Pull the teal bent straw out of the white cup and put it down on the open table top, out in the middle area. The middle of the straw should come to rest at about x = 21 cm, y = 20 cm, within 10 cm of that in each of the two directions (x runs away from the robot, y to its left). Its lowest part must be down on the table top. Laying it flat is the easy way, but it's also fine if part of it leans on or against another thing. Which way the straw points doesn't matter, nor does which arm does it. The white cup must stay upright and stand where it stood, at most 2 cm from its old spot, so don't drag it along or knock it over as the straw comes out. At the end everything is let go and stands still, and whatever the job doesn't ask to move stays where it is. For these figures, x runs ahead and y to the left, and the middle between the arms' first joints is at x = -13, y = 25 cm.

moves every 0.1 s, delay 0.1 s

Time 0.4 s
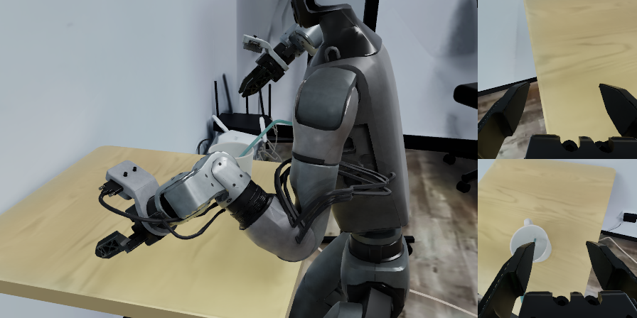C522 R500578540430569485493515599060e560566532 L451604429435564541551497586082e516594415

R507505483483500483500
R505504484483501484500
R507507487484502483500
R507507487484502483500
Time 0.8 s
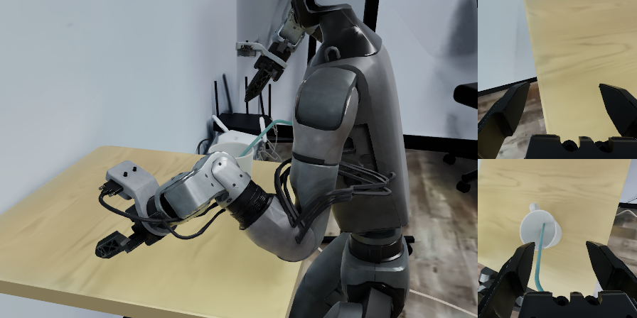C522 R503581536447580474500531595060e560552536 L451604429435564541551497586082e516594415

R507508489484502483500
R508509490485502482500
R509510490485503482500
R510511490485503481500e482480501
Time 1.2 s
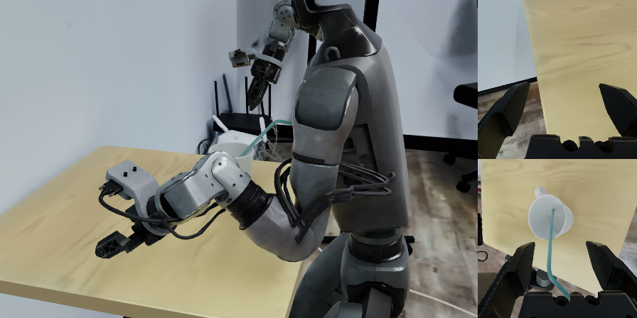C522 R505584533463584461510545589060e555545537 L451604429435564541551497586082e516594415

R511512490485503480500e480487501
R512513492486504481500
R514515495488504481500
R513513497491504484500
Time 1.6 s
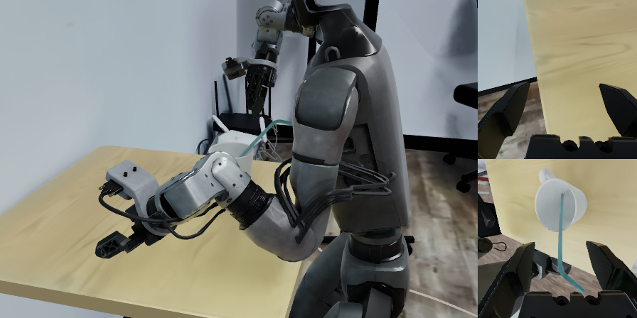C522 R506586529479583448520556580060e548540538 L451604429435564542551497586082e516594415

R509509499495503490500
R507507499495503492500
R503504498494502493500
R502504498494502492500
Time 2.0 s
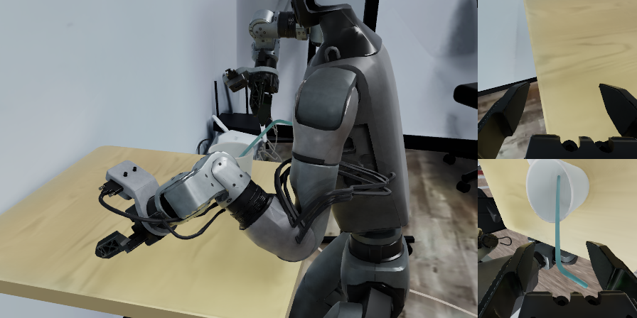C522 R509590528489581442529559575060e544540538 L451604429435564542551497586082e516594415

R504505498494502491500
R504504499496502493500
R502501501498502497500
R499499501
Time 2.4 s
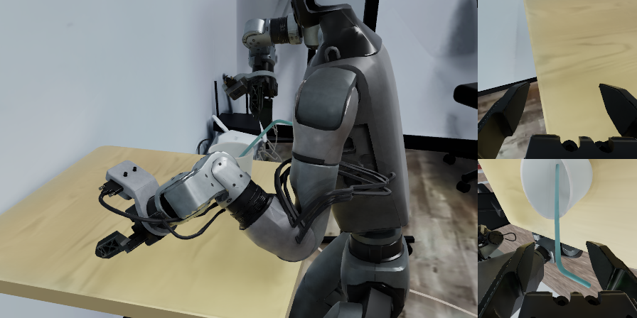C522 R511592527496578437536560572060e540541537 L451604429435564542551497586082e516594415

R497498500
R497498500
R497498500
R497498500
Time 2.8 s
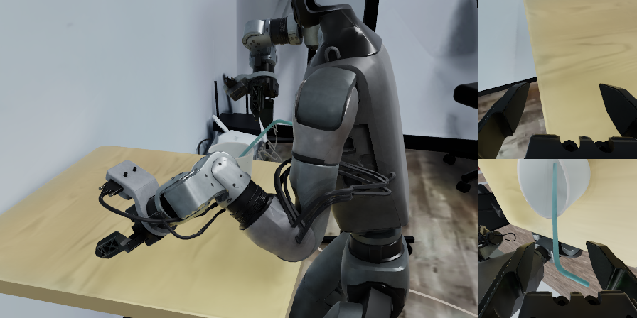C522 R511592527496578437536560572060e540541537 L451604429435564542551497586082e516594415

R498498500
R499498500
hold
hold
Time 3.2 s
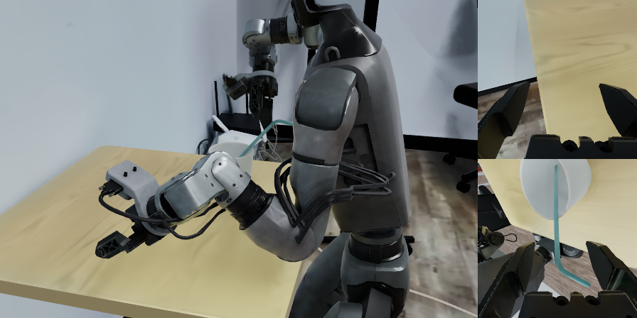C522 R510591527495578437536560571060e540541537 L451604429435564542551497586082e516594415

hold
R499506494502498501472
R499511490503497501472
R497511486502497502485
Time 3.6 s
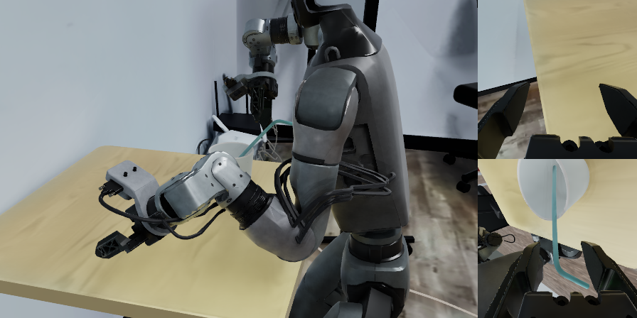C522 R510593527495579439536559573041e540541538 L451604429435564542551497586082e516594415

R497509486501497502500
R497507487501497502500
R497505490501498502500
R497504491e500495500
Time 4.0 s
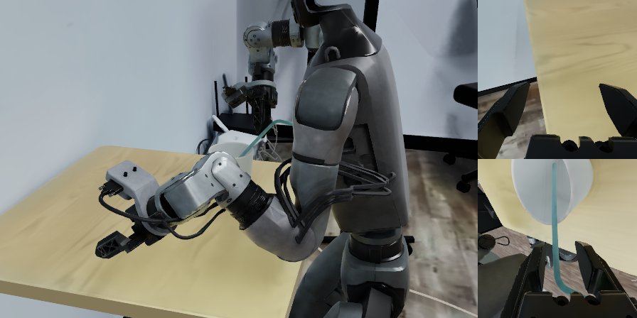C522 R510596523496581441533557575033e541543538 L451604429435564542551497586082e516594415

R498504491500498501500e499493499
R501507492
R504509492500499499500
R501505495
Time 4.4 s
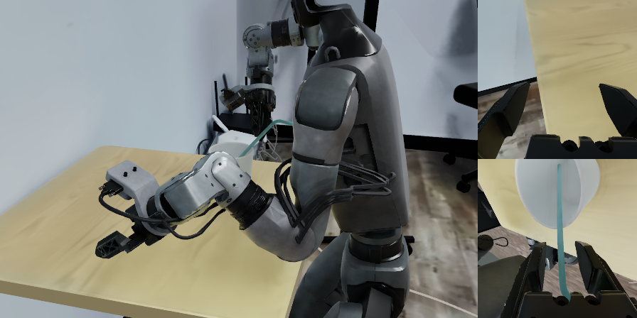C522 R509598521495581442531556576033e541541538 L451604429435564542551497586082e516594415

R501502496
R501501498
R501501498
R502501499
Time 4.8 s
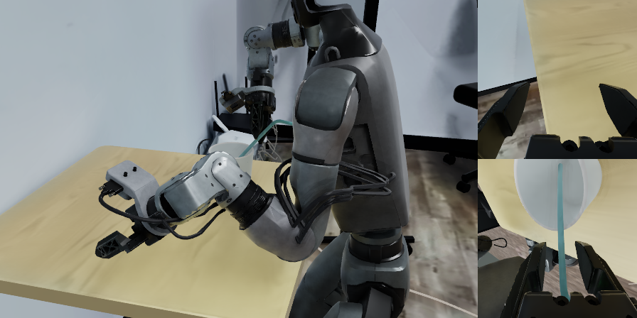C522 R509598520495581442530557577033e541542538 L451604429435564542551497586082e516594415

R502501499
hold
hold
hold
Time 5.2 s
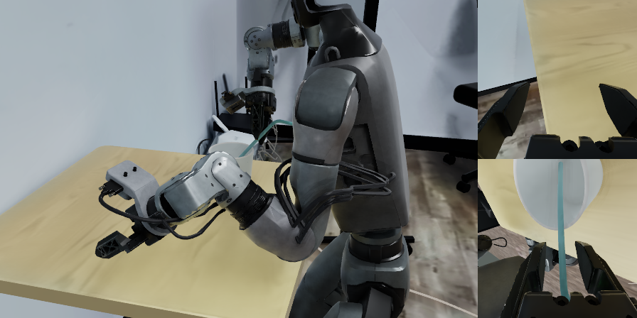C522 R509599520495581442530557577033e541542538 L451604429435564542551497586082e516594415

R500500500500500500467
R500500500500500500467
R500500500500500500482
R500500501500500500495
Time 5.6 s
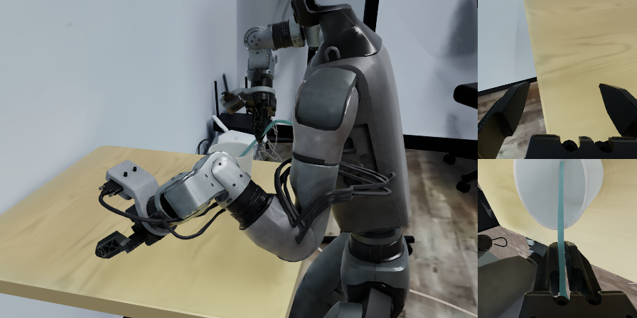C522 R509599520495581442530557576006e541542538 L451604429435564542551497586082e516594415

R500500501500500500495
R500500501500500500495
R507488505502498502495
R515476509503497504495
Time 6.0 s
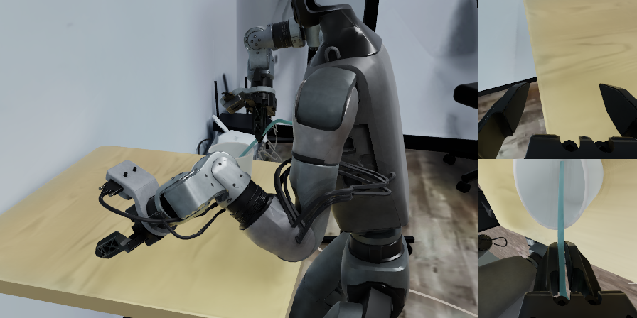C522 R510598520495581442530557576006e542541537 L451604429435564542551497586082e516594415

R512467510506493509495
R505465508508490512495
R494469505510488514495
R487474502511488515495
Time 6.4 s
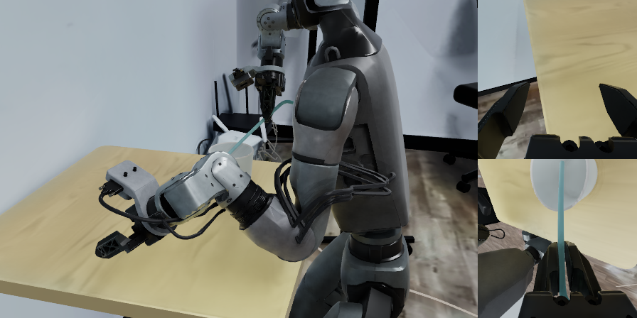C522 R513587524490585448519553583006e549533536 L451604429435564542551497586082e516594415

R489485500507492510495
R494493501503496505495
R497499501
R497499501
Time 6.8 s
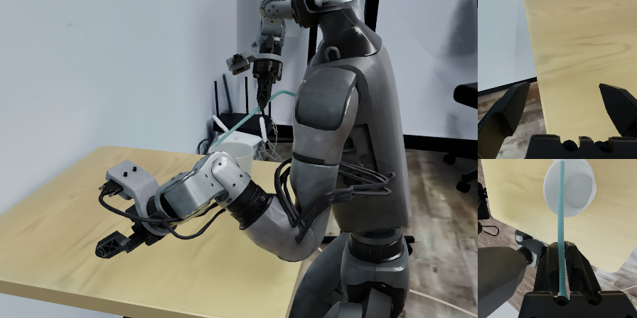C522 R511582524486587453507548587006e551530535 L451604429435564542551497586082e516594415

R498499500
R498499500
R498499500
hold
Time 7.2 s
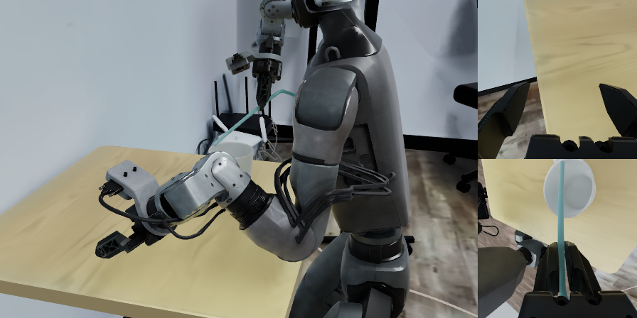C522 R510582524486587453506548587006e551530535 L451604429435564542551497586082e516594415

hold
hold
hold
R490494498504497506495
R480488496508493512495
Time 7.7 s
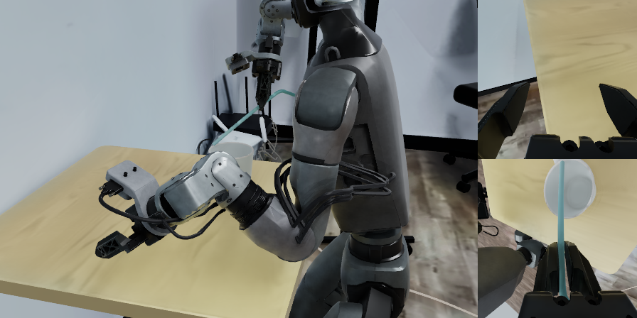C522 R510582524485587454505547588006e550530535 L451604429435564542551497586082e516594415

R472487491510489515495
R468489488511489515495
R465493485511489515495
R464494483510489516495
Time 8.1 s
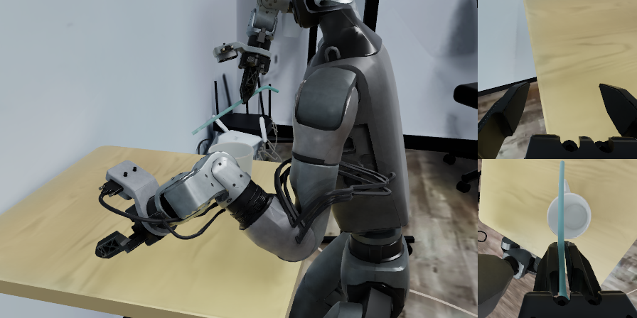C522 R500578522475589463487535593006e548531536 L451604429435564542551497586082e516594415

R464498480510489516495
R464500479510490516495
R475500483507493511495
R475502483507493511495
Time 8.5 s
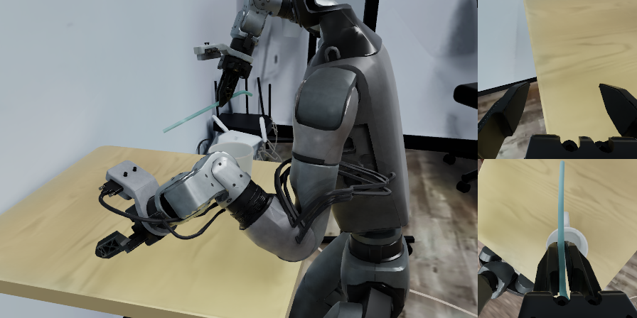C522 R487578515463588470470520593006e541534536 L451604429435564542551497586082e516594415

R472505480508492512495
R476505481507493510495
R477507482508494511495
R474510480509493512495
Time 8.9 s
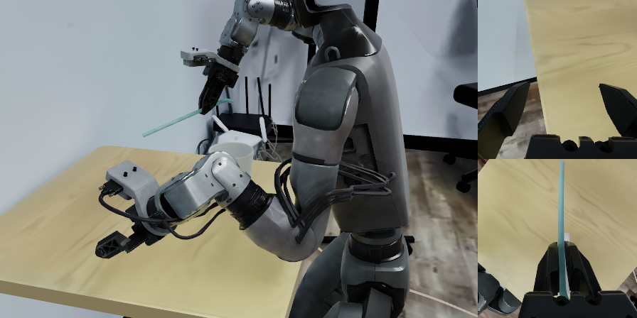C522 R478579509455585473460508591006e535537536 L451604429435564542551497586082e516594415

R477509480507493511495
R478512482508493511495
R477515480509493512495
R480514480508493511495
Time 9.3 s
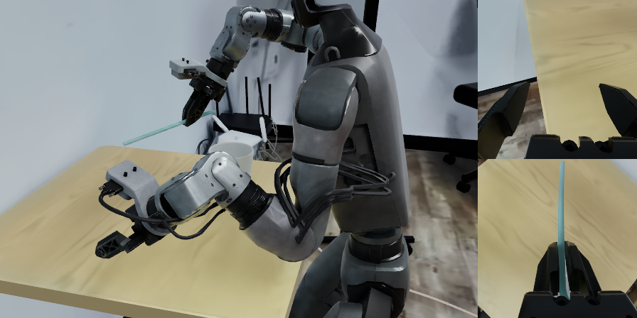C522 R470584501447581476452495587006e528542535 L451604429435564542551497586082e516594415

R481516482508494511495
R481520480508495510495
R480523476507494510495
R482525478506496508495
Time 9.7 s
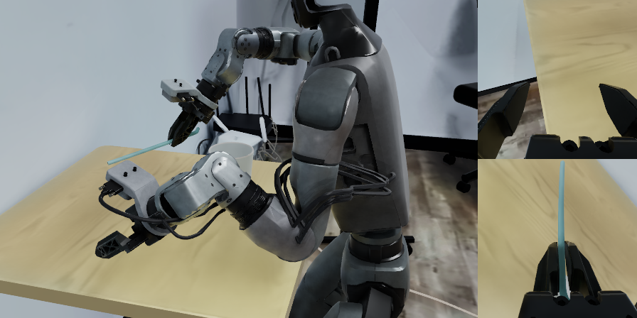C522 R464591493440577477446482582006e522549531 L451604429435564542551497586082e516594415

R483528482505498507495
R484530481504499505495
R489519489503499504495
R491520492502500503495e497518489
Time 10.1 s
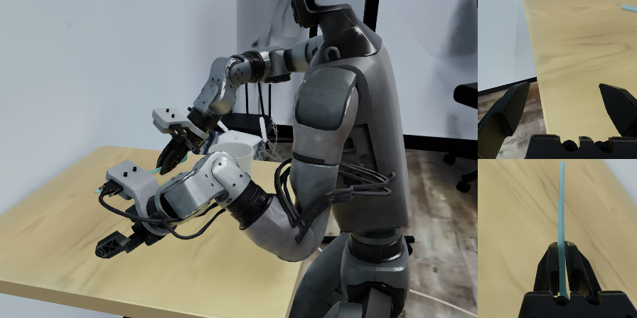C522 R459602485437575479444475579006e516557525 L451604429435564542551497586082e516594415

R493526491501500503495
R492528489
R491519493501499504495
R495517494501499502495
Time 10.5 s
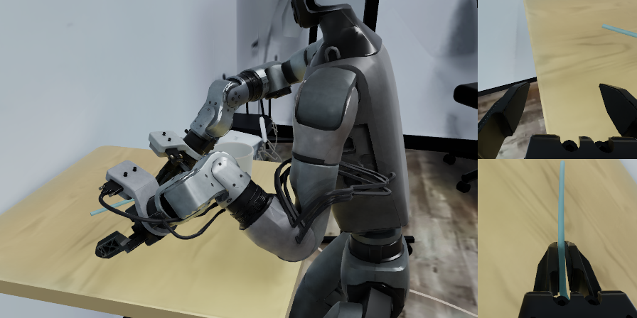C522 R457612482436574480445474579006e515564521 L451604429435564542551497586082e516594415

R497516495
R498514495
R498511496
R499508495500498502495
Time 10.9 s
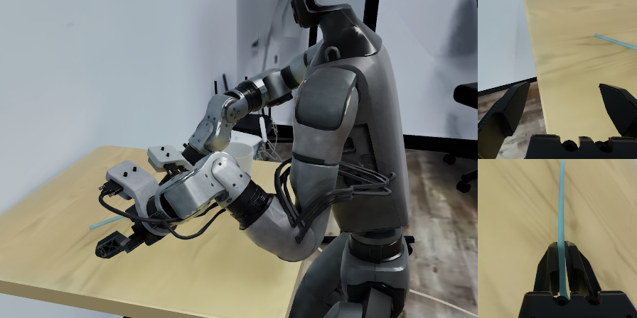C522 R456618482436574481446473580006e515567519 L451604429435564542551497586082e516594415

R499506495500498502495
R499505494
R499505494
R500505494
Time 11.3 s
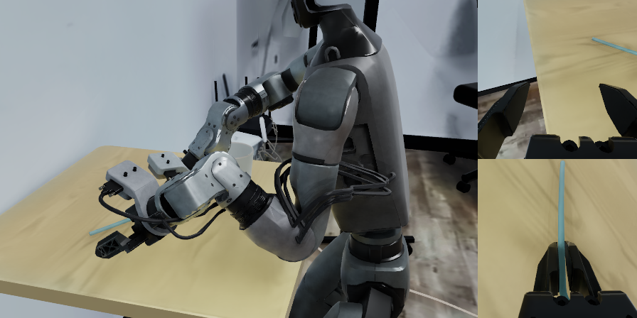C522 R456621482435574481446472579006e515569518 L451604429435564542551497586082e516594415

R500504495
R500502495
R501502496
R502501496
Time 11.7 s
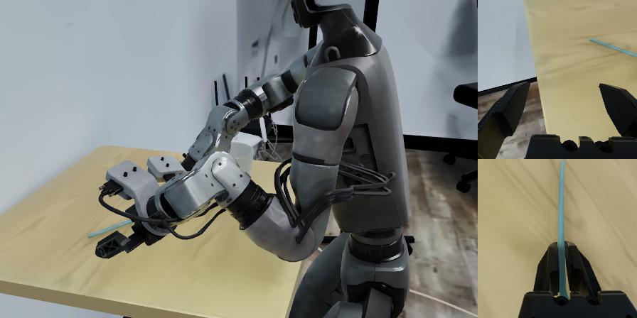C522 R455622481434573481446472579006e515570517 L451604429435564542551497586082e516595415

R503501496
R503501496
R503500496
R503501496
R502501496
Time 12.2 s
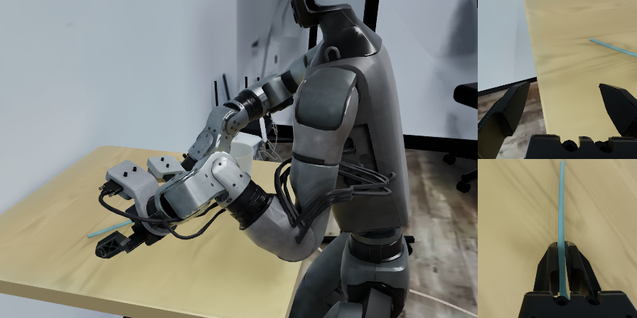C522 R455622481434573481446472579006e515570517 L451604429435564542551497586082e516595415

R501500498
hold
hold
hold
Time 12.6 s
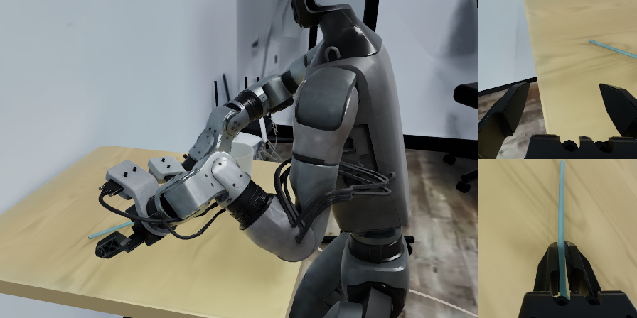C522 R456622480434573480445472579006e515570517 L451604429435564542551497586082e516595415

hold
R500499500500500500540
R501497500500500500540
R504481501500500501540
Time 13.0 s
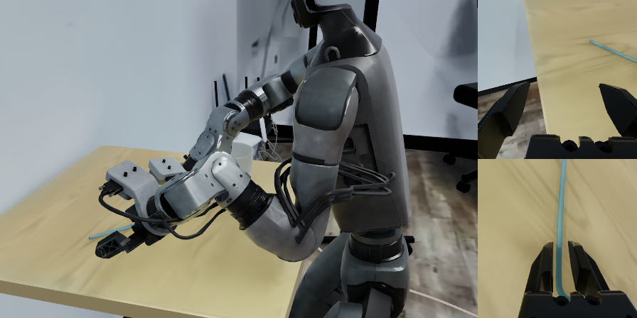C522 R456622480435573480445472578026e516569517 L451604429435564542551497586082e516595415

R508468503500500500540
R512450504499500501532
R513439502499500502517
R510457500499500501505
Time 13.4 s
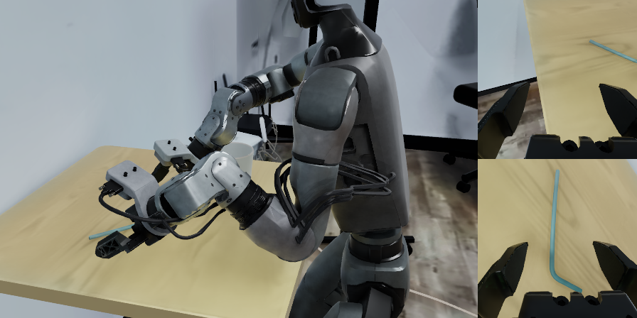C522 R460612483435574481445471578079e516565521 L451604429435564542551497586082e516595415

R504478496
R499492499
R496494501
R495494500
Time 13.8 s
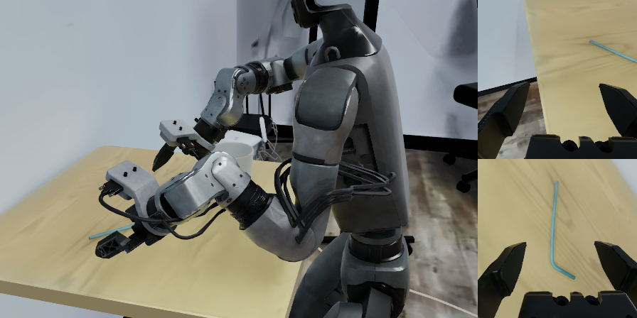C522 R462605482436574480444472578081e517562524 L451604429435564542551497586082e516595415

R495494501
R496496501
R498498501
R498499501
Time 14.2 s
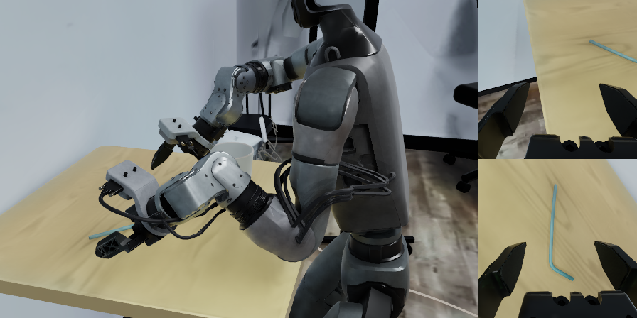C522 R462604482435573480444472578081e516562524 L451604429435564542551497586082e516595415

hold
hold
hold
hold
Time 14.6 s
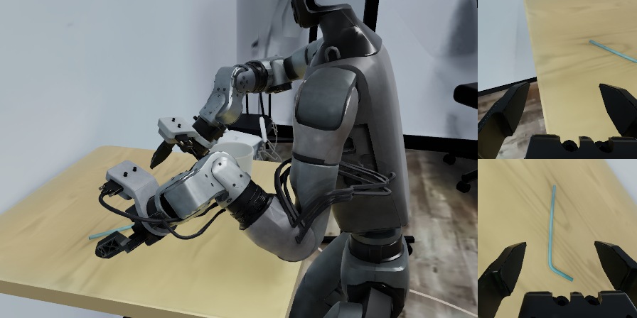C522 R461603482435573480445472578081e516562524 L451604429435564542551497586082e516595415

hold
hold
hold
hold
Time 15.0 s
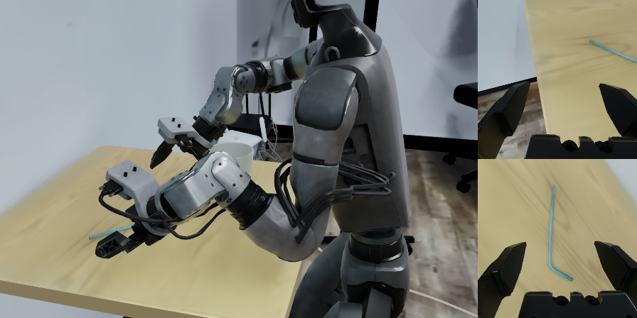C522 R461603482435573480445472579081e516562524 L451604429435564542551497586082e516595415

hold
hold
hold
hold
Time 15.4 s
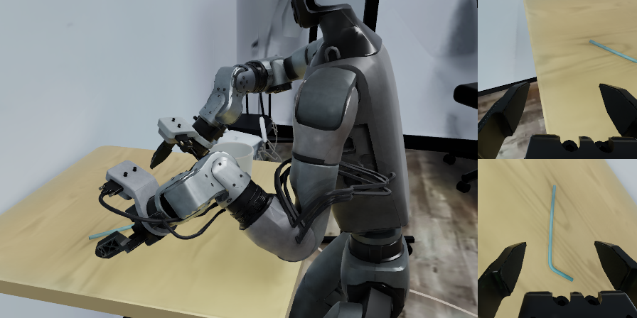C522 R461603482435573480445472578081e516562524 L451604429435564542551497586082e516595415

hold
hold
hold
hold
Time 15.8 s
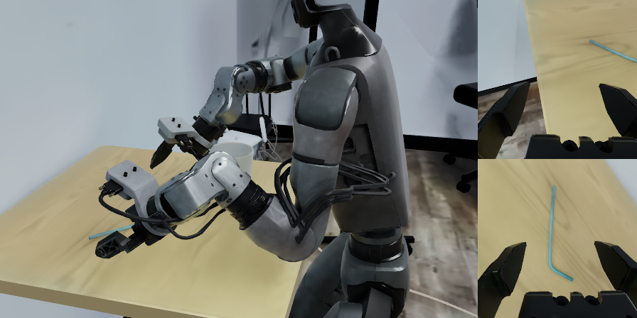C522 R461603482435573480445472578081e516562524 L451604429435564542551497586082e516595415

done
